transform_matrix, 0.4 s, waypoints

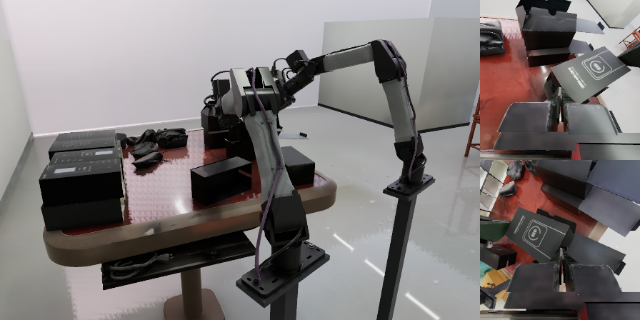R 520 -207 177, 71 36 -61, 23 -93 -28, 0. L 555 -19 151, 66 -70 -27, -64 -72 28, 0. Camera -371 769 469, 70 -62 -36, -67 -74 -1
right matrix: 0.670 0.231 0.706 0.520 -0.058 -0.931 0.359 -0.207 0.740 -0.282 -0.611 0.177; gripper: 0.000
left matrix: 0.394 -0.636 0.664 0.555 0.013 -0.718 -0.696 -0.019 0.919 0.283 -0.275 0.151; gripper: 0.000

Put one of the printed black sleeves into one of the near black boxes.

right matrix: 0.668 0.266 0.695 0.528 -0.039 -0.920 0.390 -0.205 0.743 -0.288 -0.604 0.165
left matrix: 0.375 -0.622 0.687 0.561 0.029 -0.733 -0.680 -0.017 0.926 0.275 -0.257 0.150
